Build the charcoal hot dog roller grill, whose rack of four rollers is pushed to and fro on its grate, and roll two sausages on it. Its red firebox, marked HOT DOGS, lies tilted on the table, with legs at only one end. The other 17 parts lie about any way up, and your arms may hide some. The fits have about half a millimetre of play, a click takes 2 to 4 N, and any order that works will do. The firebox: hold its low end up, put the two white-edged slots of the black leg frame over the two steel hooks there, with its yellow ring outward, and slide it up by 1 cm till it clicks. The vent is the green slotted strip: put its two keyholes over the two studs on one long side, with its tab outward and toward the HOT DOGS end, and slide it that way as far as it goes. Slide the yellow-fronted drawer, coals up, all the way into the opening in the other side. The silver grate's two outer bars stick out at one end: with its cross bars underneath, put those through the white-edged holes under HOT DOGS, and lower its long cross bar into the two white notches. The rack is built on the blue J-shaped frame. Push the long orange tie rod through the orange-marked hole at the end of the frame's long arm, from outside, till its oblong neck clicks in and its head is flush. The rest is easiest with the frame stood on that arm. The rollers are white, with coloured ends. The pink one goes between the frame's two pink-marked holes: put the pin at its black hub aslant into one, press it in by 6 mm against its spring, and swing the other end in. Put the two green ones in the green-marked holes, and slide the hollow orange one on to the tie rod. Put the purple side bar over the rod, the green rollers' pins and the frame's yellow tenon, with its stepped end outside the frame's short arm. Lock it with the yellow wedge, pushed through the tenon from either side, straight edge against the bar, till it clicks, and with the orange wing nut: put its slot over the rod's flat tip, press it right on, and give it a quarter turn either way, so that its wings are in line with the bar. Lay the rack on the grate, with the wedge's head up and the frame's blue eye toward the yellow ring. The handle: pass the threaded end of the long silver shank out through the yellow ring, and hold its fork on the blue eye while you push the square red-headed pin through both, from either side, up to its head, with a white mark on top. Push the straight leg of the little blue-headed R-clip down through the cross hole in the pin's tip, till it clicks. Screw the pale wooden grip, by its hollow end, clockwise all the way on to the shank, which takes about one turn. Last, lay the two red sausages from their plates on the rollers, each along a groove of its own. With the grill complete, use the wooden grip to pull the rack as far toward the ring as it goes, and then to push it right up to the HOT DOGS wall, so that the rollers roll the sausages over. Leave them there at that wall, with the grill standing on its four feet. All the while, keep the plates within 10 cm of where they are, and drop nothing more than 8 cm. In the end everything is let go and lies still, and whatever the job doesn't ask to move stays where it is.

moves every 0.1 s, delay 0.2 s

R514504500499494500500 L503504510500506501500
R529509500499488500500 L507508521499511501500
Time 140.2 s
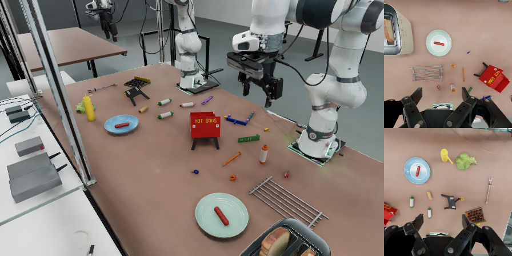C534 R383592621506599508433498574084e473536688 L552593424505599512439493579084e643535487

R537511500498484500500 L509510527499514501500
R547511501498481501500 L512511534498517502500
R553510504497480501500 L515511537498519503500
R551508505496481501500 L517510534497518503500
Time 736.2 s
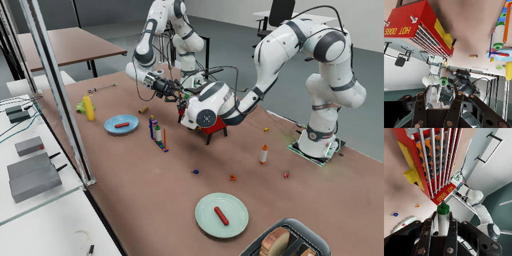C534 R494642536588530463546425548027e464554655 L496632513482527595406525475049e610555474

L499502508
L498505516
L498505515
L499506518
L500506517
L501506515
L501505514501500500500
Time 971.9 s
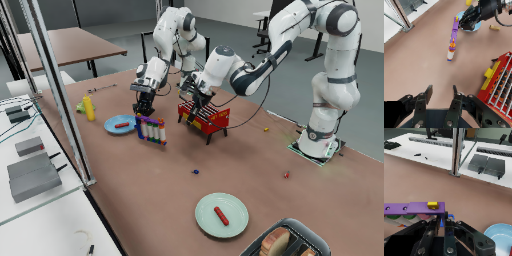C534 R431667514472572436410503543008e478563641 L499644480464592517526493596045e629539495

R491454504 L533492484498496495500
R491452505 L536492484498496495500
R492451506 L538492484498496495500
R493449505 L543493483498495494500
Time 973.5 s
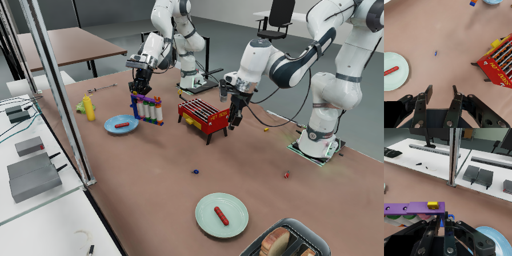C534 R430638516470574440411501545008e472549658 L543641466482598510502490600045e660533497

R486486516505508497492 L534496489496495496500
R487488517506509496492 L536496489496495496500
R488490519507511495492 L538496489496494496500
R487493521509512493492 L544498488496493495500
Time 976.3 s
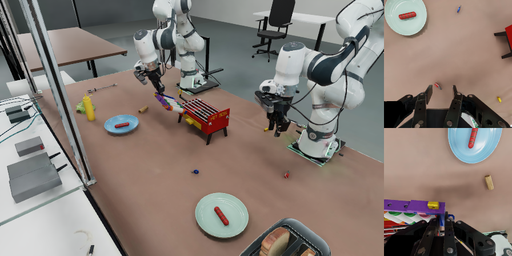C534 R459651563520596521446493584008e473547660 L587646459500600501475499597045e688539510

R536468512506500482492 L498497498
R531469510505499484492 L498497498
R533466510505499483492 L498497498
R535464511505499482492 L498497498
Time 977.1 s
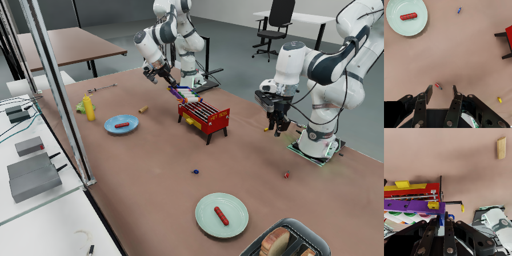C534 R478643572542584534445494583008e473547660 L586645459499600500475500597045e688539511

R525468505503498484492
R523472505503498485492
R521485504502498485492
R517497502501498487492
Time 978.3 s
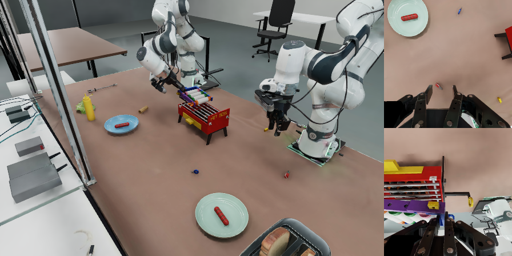C534 R490651577555572543442496581008e469552655 L586645459499600500475500597045e688539511

R501501498498499495492
R501500498498499496492
R500497498498499496492
R500496499498499496492
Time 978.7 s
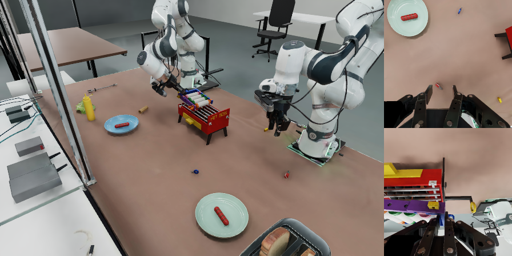C534 R490655577556571542442496582008e469553654 L586645459500600500475500597045e687539510

R500497499497498496492
R500498499497498496492
R500497499498498496492
R499494499498499496492
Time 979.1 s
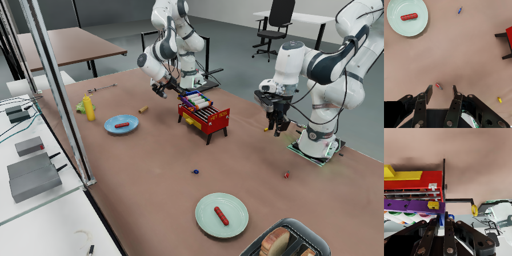C534 R491658577556571542443497582008e468554654 L586645458500600500475500597045e687538510

R499492499498499496492
R499491499498499497492
R499490499498498497492
R499489499498498497492
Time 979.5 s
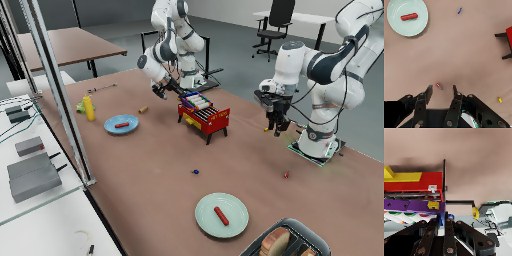C534 R491659577556571542443497582008e468554653 L586645458500600500475500597045e687538510

R499489499498498497492
R499489499498498497492
R499489499498498497492
R499489499498499497492
R499489499
R499490500
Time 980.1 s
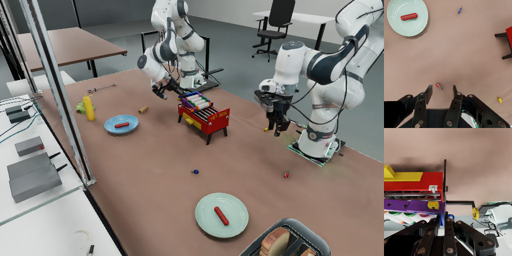C534 R491659577556571542442498581008e468554653 L586645458500600500475500597045e687538510

R500490501
R501491502
R502491501
R503493501
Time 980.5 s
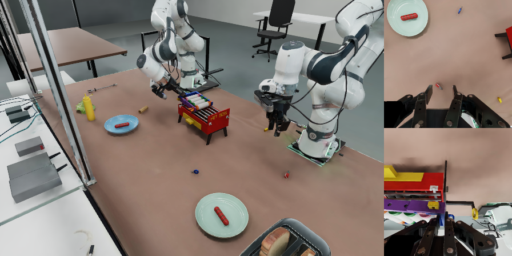C534 R490659577556571541441500581008e468554653 L586645458500600500475500597045e687538510

R503494500
R504495500
R504495500
R504497500
R504500500500501497492
R504502500499501496492
R504505500499501496492
R504508500499501496492
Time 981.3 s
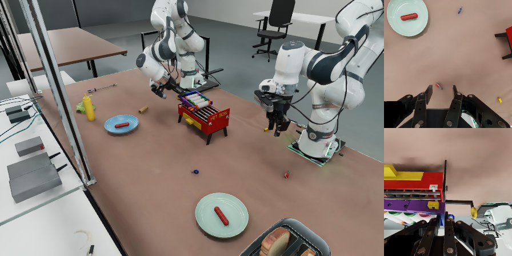C534 R490658577557571541441500581008e468554654 L586645458500600500475500597045e687538510

R504510500499501495492
R505512499499501495492
R505514498499502495492
R505513497499502496492
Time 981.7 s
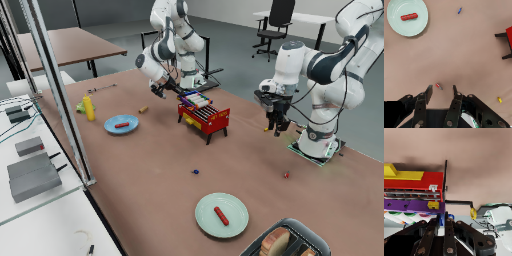C534 R489658577558571541440502580008e467554654 L586645458500600500475500597045e687538510

R505511497499502497492
R505508497499502498492
R506506497
R506506497
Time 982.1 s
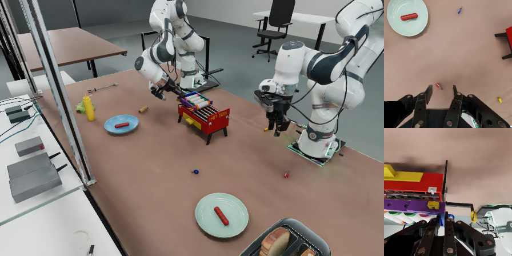C534 R489660578559569541440504580008e466555653 L586645458500600500475500597045e687538510

R506505497
R506505497
R506505497
R506505497
R506505497
R505505498
R503504499
R502503500
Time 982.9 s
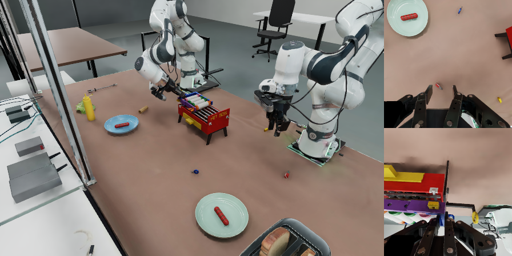C534 R490661577560569540441505581008e466555653 L586645458500600500475500597045e687538510

hold
hold
hold
hold
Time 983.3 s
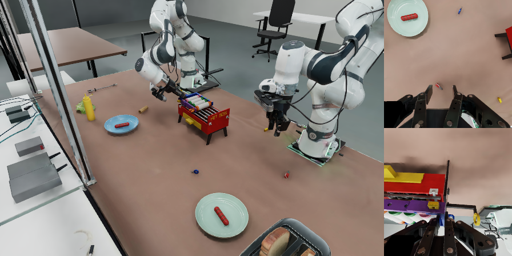C534 R490662577561569540441505581008e466555653 L586645458500600500475500597045e687538510

R500501499
R500503499
R500503499
R500502499
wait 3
R500502500
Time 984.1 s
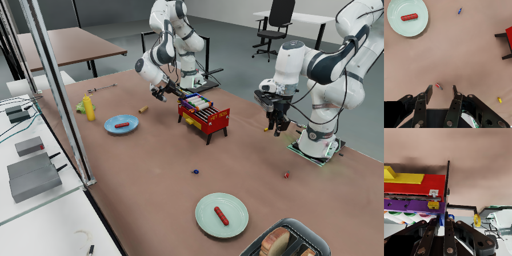C534 R490663577561569539442505581008e466556653 L586645458500600500475500597045e687538510

R500503500
R500503500
R500502500
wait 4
R500502500
R500504500
R500504500
R500503500
hold
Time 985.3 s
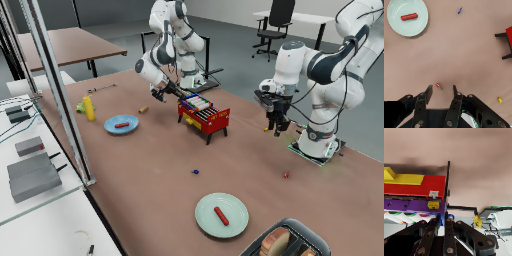C534 R491663577561569539442505581008e466556652 L586645458500600500475500597045e687538510

hold
hold
hold
R499502501
R499502501
R499502501
R499502501
R499502501
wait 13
R499501501501500500514
R499501501501500500510
R499500500501500500510
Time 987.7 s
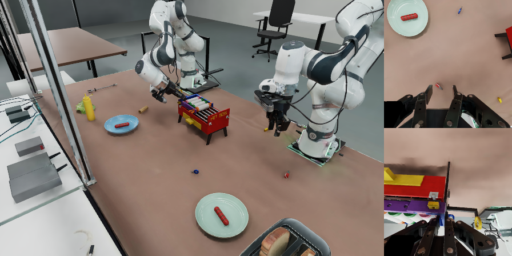C534 R491664577561569539442506581008e466556652 L586645458500600500475500597045e687539510

hold
hold
hold
hold
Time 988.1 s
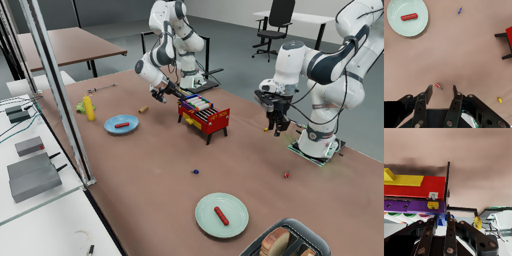C534 R490664577561569539442506581018e465556652 L586645458500600500475500597045e687539510

hold
hold
hold
hold
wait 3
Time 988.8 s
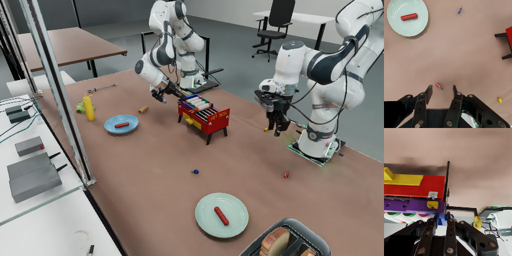C534 R490664577561568540442505581018e465556652 L586645458500600500475500597045e687539510

hold
hold
hold
hold
hold
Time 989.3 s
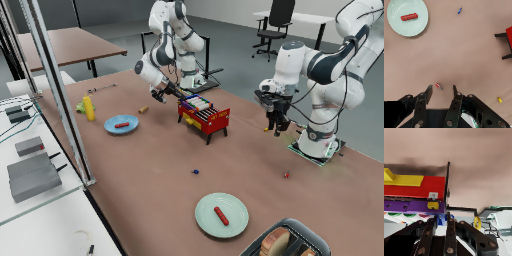C534 R490664577561568540441505581018e465557652 L586645458500600500475500597045e687539510

hold
R493492496
R486484491
R482473488
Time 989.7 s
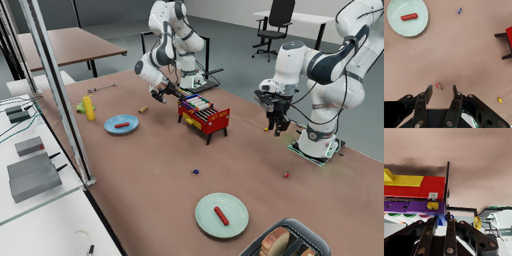C534 R490664577561568540442505581018e465557652 L586645458500600500475500597045e687539510

R479466486
R483457487499500500522
R488451488499500500522
R501452483499500502521
